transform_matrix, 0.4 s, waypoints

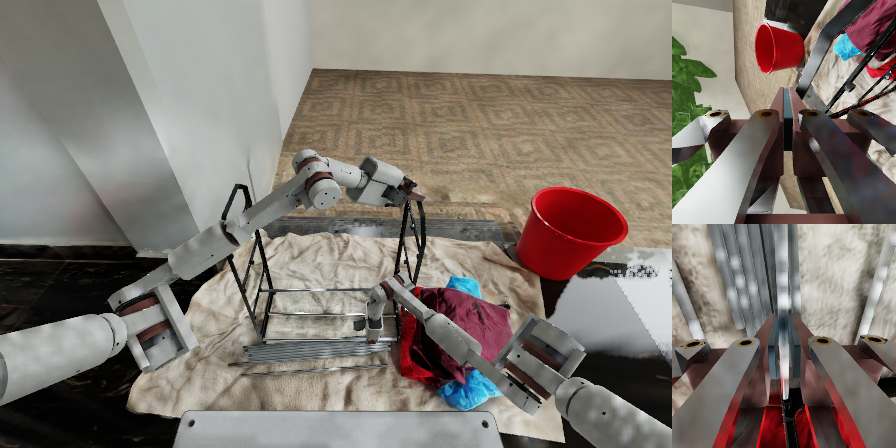R 582 -103 35, 11 0 -99, 99 1 11, 9. L 671 -182 560, 40 -73 -55, -25 49 -84, 0. Base. Camera 113 1 1029, 71 0 -71, 0 -100 0
right matrix: -0.006 0.994 0.114 0.582 1.000 0.006 -0.003 -0.103 -0.004 0.114 -0.994 0.035; gripper: 0.009
left matrix: -0.880 -0.255 0.402 0.671 -0.475 0.485 -0.734 -0.182 -0.008 -0.837 -0.548 0.560; gripper: 0.000
base: 0.000 0.000 0.000

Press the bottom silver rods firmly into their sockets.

right matrix: -0.008 0.994 0.112 0.584 1.000 0.009 -0.008 -0.103 -0.008 0.112 -0.994 0.037; gripper: 0.006
left matrix: -0.882 -0.263 0.392 0.670 -0.472 0.510 -0.719 -0.181 -0.011 -0.819 -0.574 0.555
